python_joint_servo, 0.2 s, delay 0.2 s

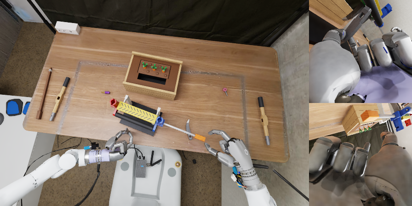R joints -109 -46 27 -118 1 26 0, 386 -263 219, 33 75 -57, -94 31 -14, 34, tips -65 -138 231, -60 -181 231, -30 -142 132, -10 -145 128, 10 -152 121. L joints 47 69 61 -99 156 43 24, 398 91 81, 93 -36 8, -36 -93 7, 5, tips -50 165 210, -50 179 213, -24 158 120, -4 160 116, 15 166 107. Camera 337 -46 882, 26 2 -96, 8 -100 0
right.servo_j([-1.903, -0.806, 0.470, -2.067, 0.009, 0.446, 0.005])
right.gripper.move(0.034)
right.move_thumb(-0.065, -0.138, 0.231)
right.move_index(-0.060, -0.181, 0.231)
right.move_middle(-0.030, -0.142, 0.132)
right.move_ring(-0.010, -0.145, 0.128)
right.move_little(0.010, -0.152, 0.121)
left.servo_j([0.813, 1.208, 1.070, -1.724, 2.721, 0.751, 0.411])
left.gripper.move(0.005)
left.move_thumb(-0.050, 0.165, 0.210)
left.move_index(-0.050, 0.179, 0.213)
left.move_middle(-0.024, 0.158, 0.120)
left.move_ring(-0.004, 0.160, 0.116)
left.move_little(0.015, 0.166, 0.107)

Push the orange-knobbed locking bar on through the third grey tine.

right.servo_j([-1.907, -0.804, 0.421, -1.978, 0.132, 0.454, 0.055])
right.gripper.move(0.037)
right.move_thumb(-0.064, -0.138, 0.231)
right.move_ring(-0.009, -0.145, 0.128)
left.servo_j([0.813, 1.207, 1.070, -1.724, 2.722, 0.751, 0.411])
left.gripper.move(0.000)
